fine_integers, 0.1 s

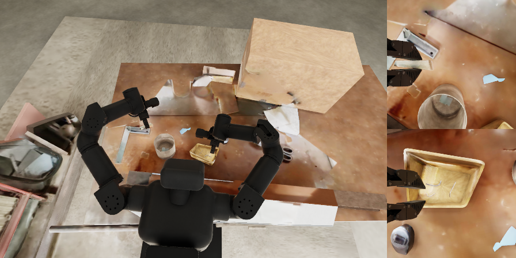R 427 -161 62, 0 1 -100, 98 -18 -1, 27. L 509 282 169, 0 0 -100, -87 -50 0, 20. Camera -150 -45 1297, 51 2 -86, 8 -100 2
42678,-16105,6155,-24051,-20093,-9,2718,50923,28195,16875,-27133,15765,51,1953

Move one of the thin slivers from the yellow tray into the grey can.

42578,-16028,5869,-24079,-20086,-8,2629,50928,28165,16862,-27128,15784,22,0
